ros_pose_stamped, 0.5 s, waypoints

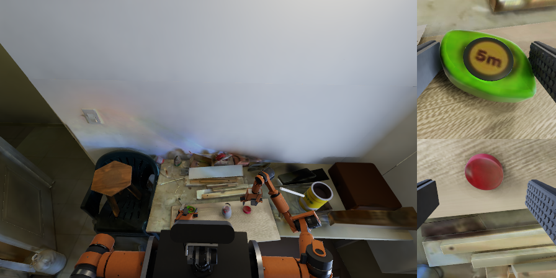R 409 -281 123, 0 -1 -100, 1 100 -1, 71. L 395 105 40, 70 -21 -68, -16 -98 14, 68. Camera -80 -14 1319, 66 1 -75, 3 -100 1
right_pose: {position: {x: 0.4085, y: -0.2808, z: 0.1229}, orientation: {x: 0.005, y: 1.000, z: -0.006, w: 0.001}}
right_gripper: {position: 0.0706}
left_pose: {position: {x: 0.3945, y: 0.1052, z: 0.0400}, orientation: {x: 0.916, y: -0.048, z: 0.387, w: 0.097}}
left_gripper: {position: 0.0682}

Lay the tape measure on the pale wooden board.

right_pose: {position: {x: 0.4086, y: -0.2811, z: 0.1228}, orientation: {x: 0.005, y: 1.000, z: -0.006, w: 0.001}}
right_gripper: {position: 0.0726}
left_pose: {position: {x: 0.3947, y: 0.1052, z: 0.0403}, orientation: {x: 0.916, y: -0.048, z: 0.387, w: 0.097}}
left_gripper: {position: 0.0723}
